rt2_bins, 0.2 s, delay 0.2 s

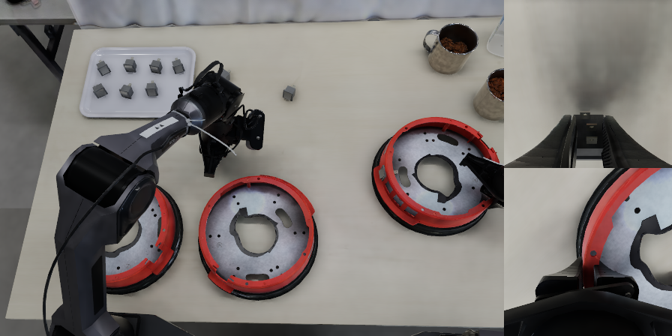R 281 -376 57, -3 -1 -100, 62 78 -3, 9. L 373 154 43, 3 17 -98, -100 7 -2, 19. Camera 0 1 853, 38 8 -92, 6 -100 -7

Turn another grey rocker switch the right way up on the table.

0 128 127 128 128 128 128 255 128 128 126 128 128 129 224
